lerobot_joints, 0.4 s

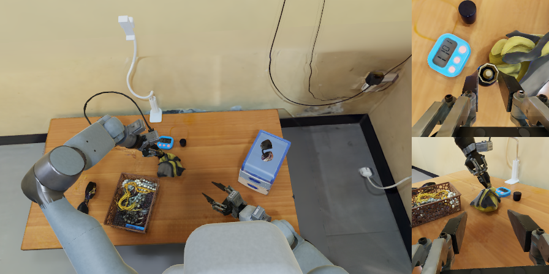R joints -79 56 3 119 19 -8 -10, 395 18 129, 67 71 -21, 73 -69 -1, 55. L joints 139 58 -57 -65 -80 0 43, 598 211 58, 13 -45 -88, -96 -28 0, 24. Camera -9 46 1216, 50 -3 -87, -7 -100 -1
{"right_j1.pos": -79.0, "right_j2.pos": 55.7, "right_j3.pos": 2.8, "right_j4.pos": 119.4, "right_j5.pos": 18.8, "right_j6.pos": -8.0, "right_j7.pos": -10.1, "right_grip.pos": 54, "left_j1.pos": 138.6, "left_j2.pos": 57.9, "left_j3.pos": -57.4, "left_j4.pos": -64.7, "left_j5.pos": -80.1, "left_j6.pos": -0.3, "left_j7.pos": 43.1, "left_grip.pos": 24}

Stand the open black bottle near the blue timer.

{"right_j1.pos": -79.0, "right_j2.pos": 55.7, "right_j3.pos": 2.8, "right_j4.pos": 119.4, "right_j5.pos": 18.8, "right_j6.pos": -8.0, "right_j7.pos": -10.1, "right_grip.pos": 55, "left_j1.pos": 138.4, "left_j2.pos": 57.9, "left_j3.pos": -57.4, "left_j4.pos": -66.0, "left_j5.pos": -80.1, "left_j6.pos": 0.1, "left_j7.pos": 42.1, "left_grip.pos": 37}
